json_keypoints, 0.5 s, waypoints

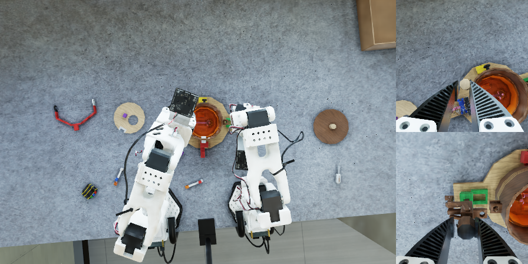R 174 -94 90, -2 -1 -100, 13 99 -2, 16. L 205 8 134, 54 -27 -80, -47 -88 -1, 9. Camera 156 -9 696, 1 1 -100, -10 -100 -1
{"right": {"points": [176.4, -92.2, 210.1, 172.0, -111.9, 90.4, 176.7, -75.8, 89.9]}, "left": {"points": [139.8, 41.1, 229.6, 197.9, -4.3, 133.8, 211.3, 21.2, 134.2]}}

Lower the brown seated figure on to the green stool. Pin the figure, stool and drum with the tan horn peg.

{"right": {"points": [175.9, -92.2, 206.1, 173.2, -104.7, 86.3, 176.1, -82.9, 85.9]}, "left": {"points": [140.5, 42.2, 230.1, 199.8, 0.2, 134.1, 209.3, 17.8, 134.4]}}
